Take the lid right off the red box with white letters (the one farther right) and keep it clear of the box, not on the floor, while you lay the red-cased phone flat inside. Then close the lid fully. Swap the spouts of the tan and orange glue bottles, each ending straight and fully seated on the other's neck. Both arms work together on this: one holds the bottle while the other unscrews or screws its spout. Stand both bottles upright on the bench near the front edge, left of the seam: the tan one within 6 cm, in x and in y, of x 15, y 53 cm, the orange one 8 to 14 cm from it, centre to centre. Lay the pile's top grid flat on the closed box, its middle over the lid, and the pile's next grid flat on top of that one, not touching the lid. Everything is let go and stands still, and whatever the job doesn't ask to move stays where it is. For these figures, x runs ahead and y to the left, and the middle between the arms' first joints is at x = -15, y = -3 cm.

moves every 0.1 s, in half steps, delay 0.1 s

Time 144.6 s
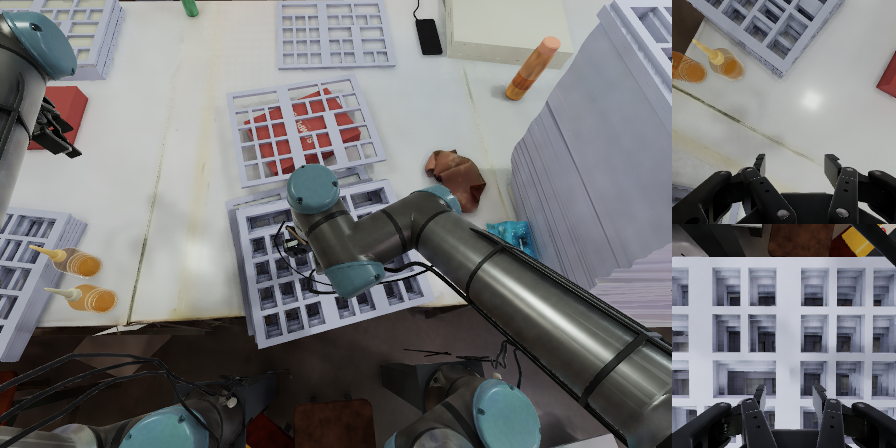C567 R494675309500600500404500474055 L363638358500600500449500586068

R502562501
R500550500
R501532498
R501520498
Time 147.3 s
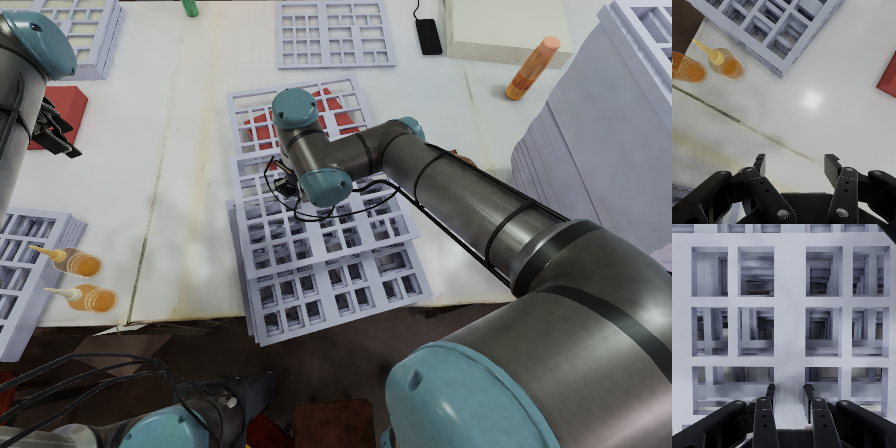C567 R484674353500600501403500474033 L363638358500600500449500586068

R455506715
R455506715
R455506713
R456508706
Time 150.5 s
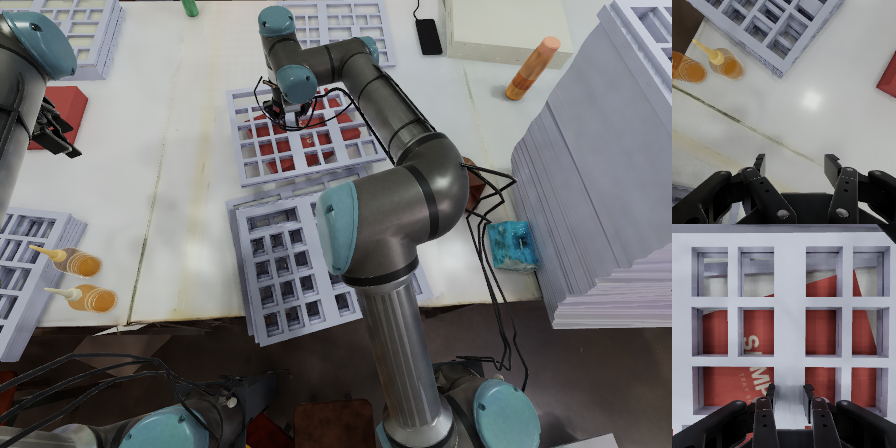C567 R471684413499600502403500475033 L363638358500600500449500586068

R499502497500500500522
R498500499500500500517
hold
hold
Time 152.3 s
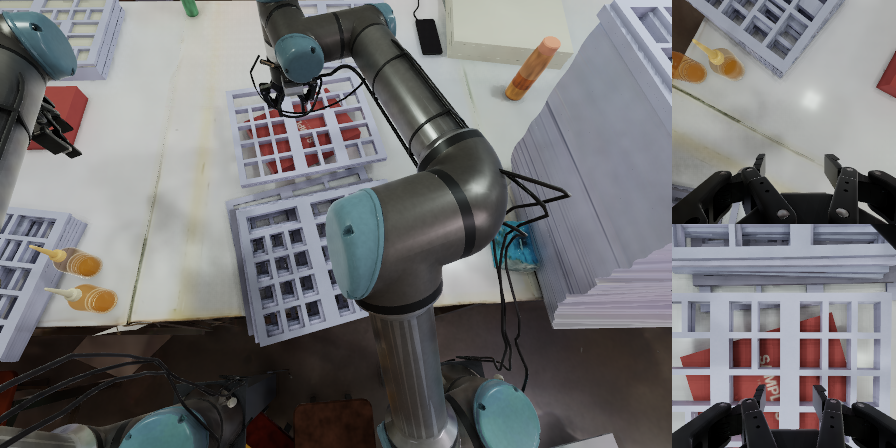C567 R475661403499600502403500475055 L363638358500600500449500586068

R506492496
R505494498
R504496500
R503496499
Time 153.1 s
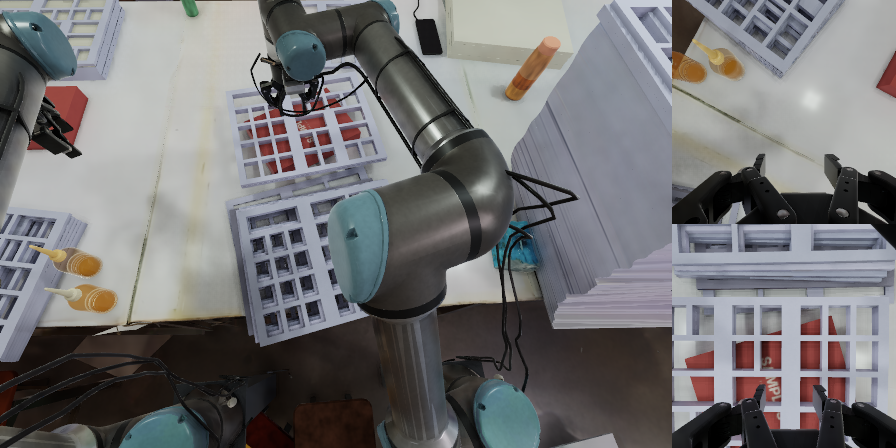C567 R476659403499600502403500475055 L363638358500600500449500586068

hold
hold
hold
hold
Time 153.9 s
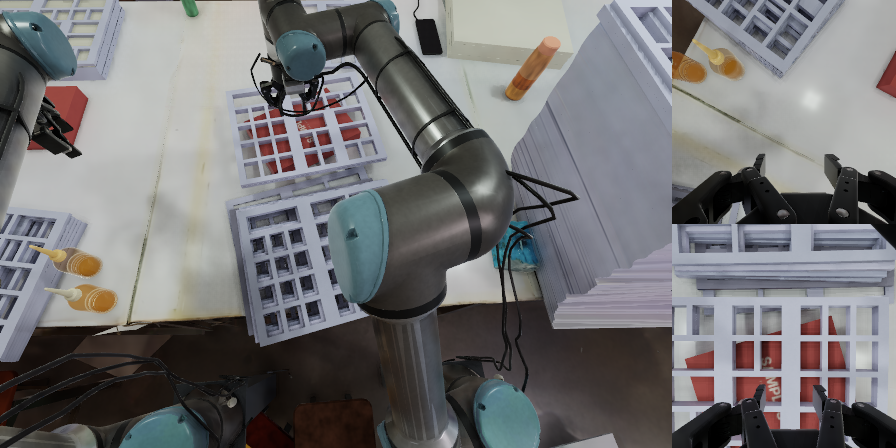C567 R476659403499600502403500475055 L363638358500600500449500586068

hold
hold
hold
hold
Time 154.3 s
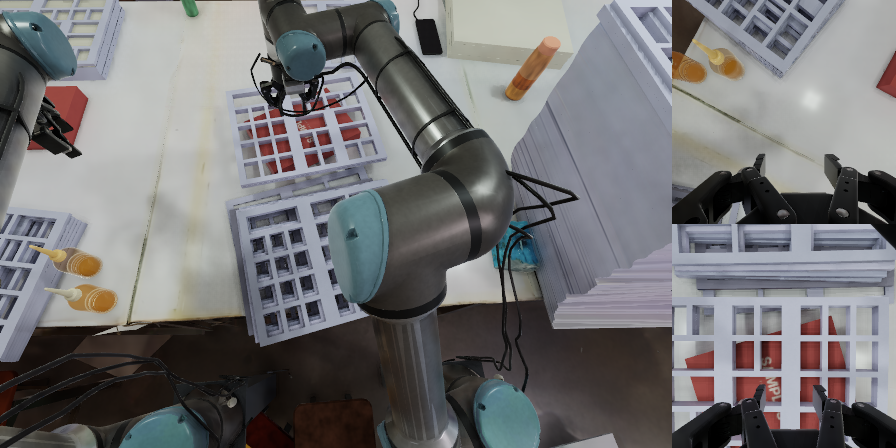C567 R476659403499600502403500475055 L363638358500600500449500586068

done
